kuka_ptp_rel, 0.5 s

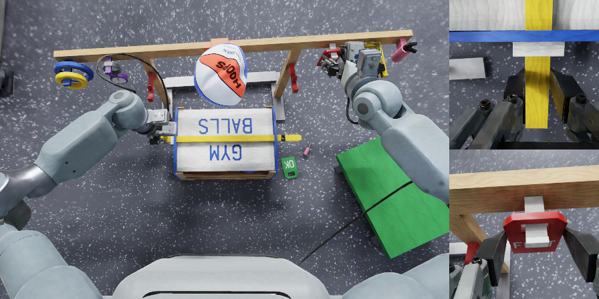R joints -12 26 -34 98 91 -27 30, 643 -328 391, 76 5 -64, 7 -100 0, 56. L joints 14 -42 44 -84 2 32 61, 447 209 169, 0 -16 -99, -100 -2 0, 22. Camera 155 -8 1213, 24 1 -97, 0 -100 -1

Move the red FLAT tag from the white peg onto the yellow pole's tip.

R: PTP_REL {A1 1.26, A2 -4.35, A3 -3.49, A4 4.79, A5 2.20, A6 2.74, A7 1.04}
R: GRIP(43.5)
L: GRIP(8.4)
